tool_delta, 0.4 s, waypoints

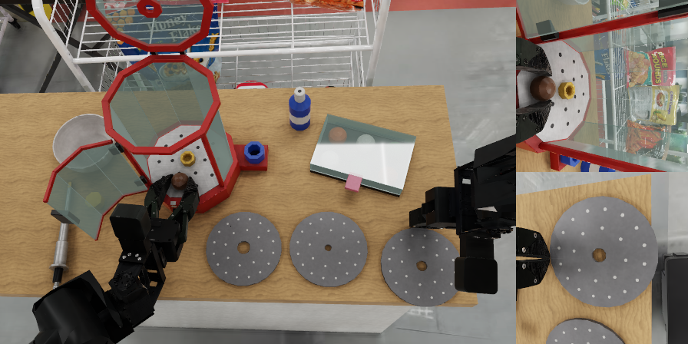R 218 835 284, -16 97 18, -98 -17 4, 0. L -216 795 367, 14 36 92, 99 0 -15, 32. Camera 851, -8 90 43, 100 9 0

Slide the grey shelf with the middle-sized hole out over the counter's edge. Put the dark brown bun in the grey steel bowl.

R513534482500501500501 L507500453500500501492
